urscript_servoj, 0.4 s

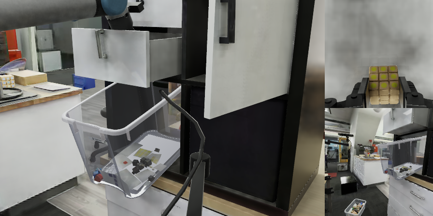R joints -191 -71 65 -111 -85 -9, 746 17 428, 47 -1 -88, -2 -100 0, 28. Camera -113 -741 570, 77 57 -28, 59 -80 0
servoj([-3.3266, -1.2414, 1.1276, -1.9423, -1.4900, -0.1490])
rq_move(170)

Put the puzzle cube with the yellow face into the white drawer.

servoj([-3.3226, -1.2365, 1.1357, -1.9552, -1.4917, -0.1468])
rq_move(255)
